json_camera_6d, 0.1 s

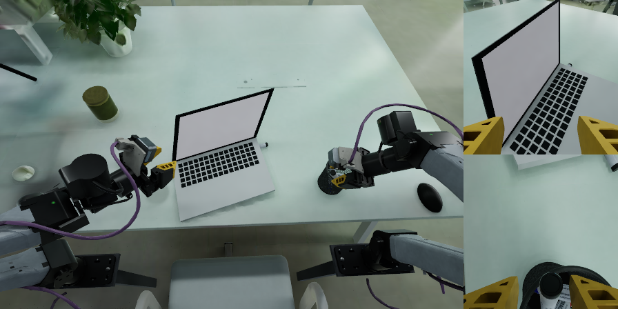R 289 54 669, -57 28 77, 7 -92 39, 33. L -165 8 590, 64 -46 61, 74 59 -34, 50. Camera 720, 1 -51 -86
{"right": {"position": [0.289, 0.054, 0.669], "rotation": [-0.822, -0.274, -0.500, 0.071, -0.919, 0.387], "gripper": 0.033}, "left": {"position": [-0.165, 0.008, 0.590], "rotation": [0.208, -0.668, -0.715, 0.736, 0.588, -0.335], "gripper": 0.050}}

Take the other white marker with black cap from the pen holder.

{"right": {"position": [0.288, 0.052, 0.678], "rotation": [-0.823, -0.281, -0.493, 0.079, -0.917, 0.391], "gripper": 0.032}, "left": {"position": [-0.165, 0.009, 0.592], "rotation": [0.213, -0.671, -0.710, 0.733, 0.591, -0.338], "gripper": 0.050}}
